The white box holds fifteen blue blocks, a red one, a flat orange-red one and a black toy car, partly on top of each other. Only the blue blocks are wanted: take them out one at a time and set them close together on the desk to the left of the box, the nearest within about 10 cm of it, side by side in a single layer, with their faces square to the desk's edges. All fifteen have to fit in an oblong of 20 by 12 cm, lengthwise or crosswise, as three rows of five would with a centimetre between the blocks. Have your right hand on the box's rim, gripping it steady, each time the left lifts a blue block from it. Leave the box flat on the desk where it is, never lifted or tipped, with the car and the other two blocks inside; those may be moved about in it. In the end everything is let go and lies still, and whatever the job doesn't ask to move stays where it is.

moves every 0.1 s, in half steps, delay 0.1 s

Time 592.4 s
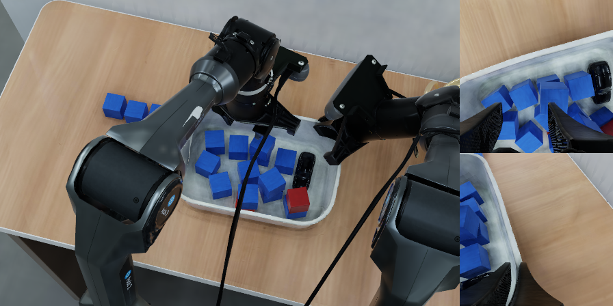C565 R538725370439573532559515579010 L509718363502600507591501458045

L528500487496502501500
L524500490
L522502490
L522502488
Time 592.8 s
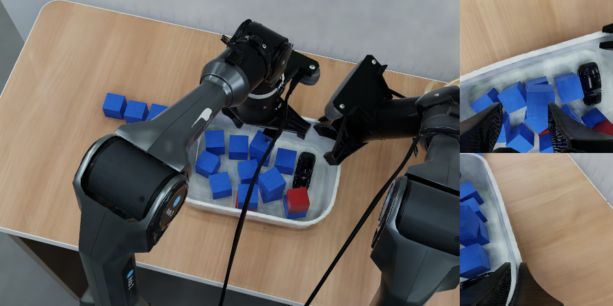C565 R538725370439573532559515579010 L513719362502600506590501457045

L522500488
L518498491496500501500
L511498493
L507496494
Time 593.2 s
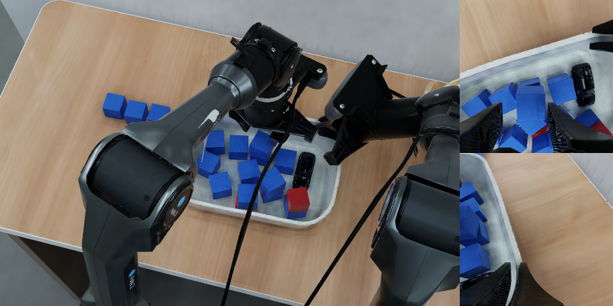C565 R538725370439573532559515579010 L515719361502600506590501457045

L505496495
L505496495
L505496495
L505496495
L505496495
L505496495
